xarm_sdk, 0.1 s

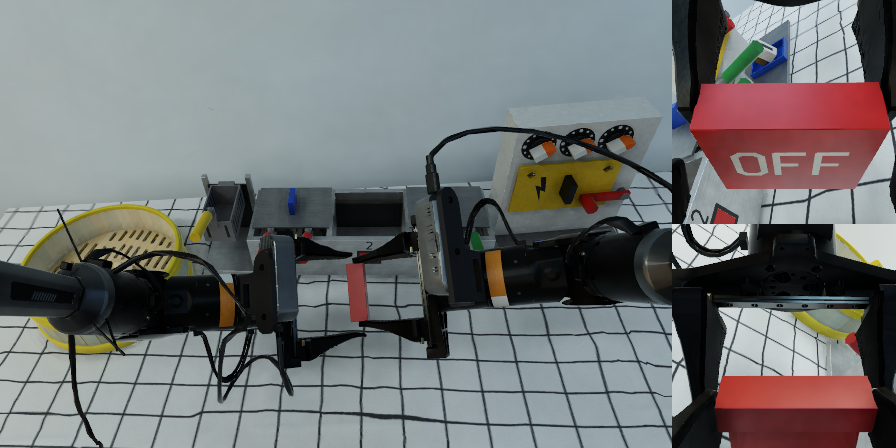R 328 7 140, 17 93 -33, 82 5 57, 62. L 342 27 116, 25 -92 -31, -83 -4 -55, 84. Camera 5 20 564, 71 3 -70, -1 -100 -5
right.set_servo_cartesian([327.9, 6.5, 139.9, 119.7, -48.7, 146.3])
right.set_gripper_position(525)
left.set_servo_cartesian([342.3, 26.8, 116.1, -118.8, -50.7, -141.9])
left.set_gripper_position(716)

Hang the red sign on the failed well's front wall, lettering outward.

right.set_servo_cartesian([327.8, 6.5, 139.9, 119.6, -48.7, 146.3])
right.set_gripper_position(436)
left.set_servo_cartesian([345.3, 24.7, 114.3, -119.2, -49.7, -140.9])
left.set_gripper_position(720)
